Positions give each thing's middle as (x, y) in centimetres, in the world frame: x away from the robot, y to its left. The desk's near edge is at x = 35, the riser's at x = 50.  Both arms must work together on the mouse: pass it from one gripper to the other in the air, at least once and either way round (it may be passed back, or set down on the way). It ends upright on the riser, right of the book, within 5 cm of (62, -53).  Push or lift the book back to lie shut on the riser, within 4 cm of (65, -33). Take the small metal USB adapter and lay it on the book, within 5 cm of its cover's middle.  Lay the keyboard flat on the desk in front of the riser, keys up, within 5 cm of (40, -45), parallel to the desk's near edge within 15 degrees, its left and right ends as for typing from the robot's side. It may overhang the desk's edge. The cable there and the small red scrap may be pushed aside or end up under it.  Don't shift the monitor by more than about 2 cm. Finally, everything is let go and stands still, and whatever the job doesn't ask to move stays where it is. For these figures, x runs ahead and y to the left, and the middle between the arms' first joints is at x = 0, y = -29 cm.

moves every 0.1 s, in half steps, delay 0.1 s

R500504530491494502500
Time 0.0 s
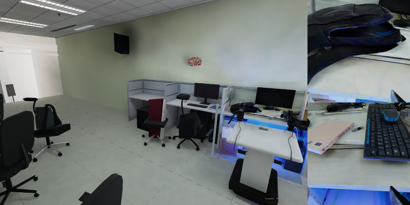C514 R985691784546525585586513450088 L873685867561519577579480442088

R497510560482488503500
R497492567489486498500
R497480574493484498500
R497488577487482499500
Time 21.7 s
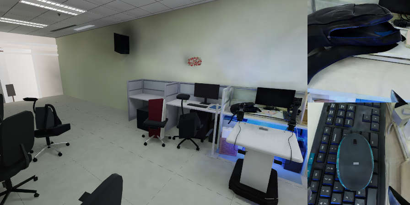C514 R999691832534569563586503450085 L873686867561519577579480442088

hold
hold
R509524516500504503500
R517548533501506504500
R516548528500506503500
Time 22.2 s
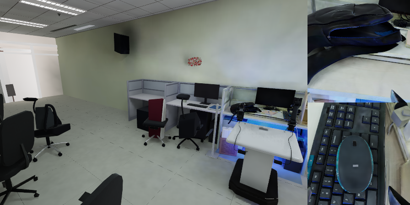C514 R999694835534570563586504449085 L873686867561519577579480442088

R513542525
R520532530502506499500
R520534530
R517534527
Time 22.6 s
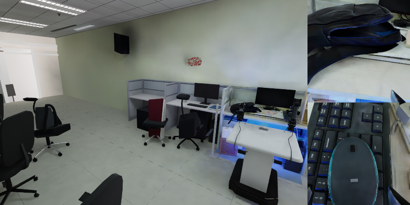C514 R999701839534570562585505447085 L873686867561519577579480442088

R512520516500502500460
R508510507500502500460
R502504503500502500460
R500506503500500500460
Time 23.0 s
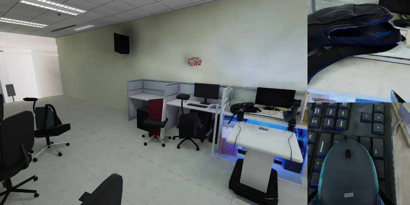C514 R999703841535570562585505447059 L873686867561519577579480442088

R500506503500500500460
R500506503500500500460
R489466498
R475426493
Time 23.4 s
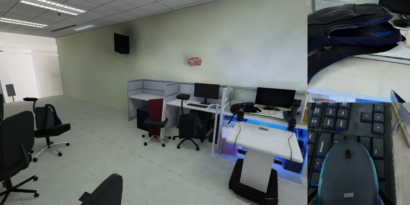C514 R999703841534571562585505447059 L873686867561519577579480442088

R481434494
R497456500
R502494496
R501500494
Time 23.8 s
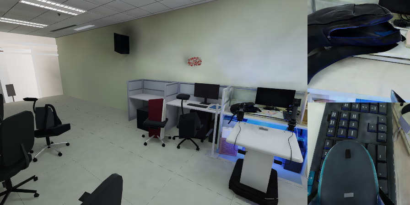C514 R999694841534570563585505448059 L873686867561519577579480442088

R502498496
R504498495
R502498496
R502496499
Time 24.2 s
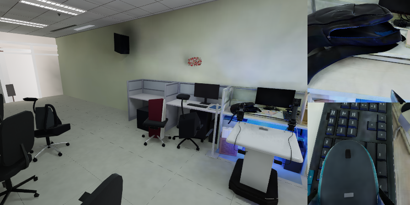C514 R999694841534571562585505447059 L873686867561519577579480442088

R502496499
R502496499
R500496500
R500496500
hold
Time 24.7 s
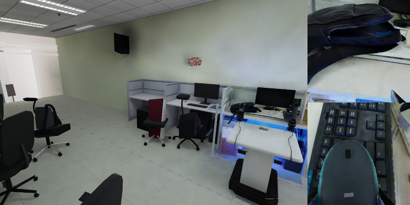C514 R999694841535570562585505447059 L873686867561519577579480442088

hold
hold
R471494504503488500490 L523492501502514503500
R441486511506476498490 L546484501504530505500
R449484515506478498490 L539476499507526502500
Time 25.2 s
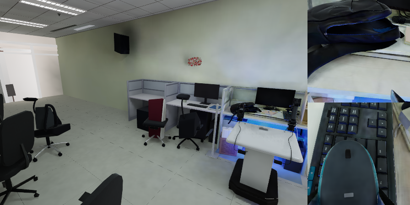C514 R999694840532570564587506451059 L877687868566524571575481437088

R443482520508474497490 L542466499511528502500
R433486514508470497490 L550470500511534504500
R449488512506476498490 L542474499510528503500
R444484519509474498490 L542470499511528502500
